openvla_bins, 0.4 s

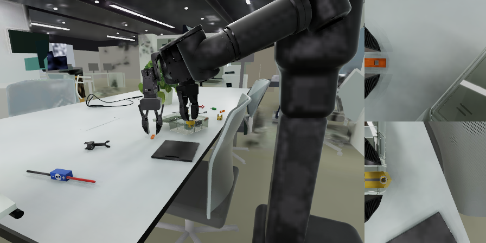R 34 -15 862, 9 98 18, -69 20 -70, 41. L -125 41 853, 1 96 27, 100 0 -3, 31. Camera 297, -1 -96 -28

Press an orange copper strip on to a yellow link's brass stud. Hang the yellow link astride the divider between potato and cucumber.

128 134 129 129 128 129 108 129 134 130 128 128 128 82
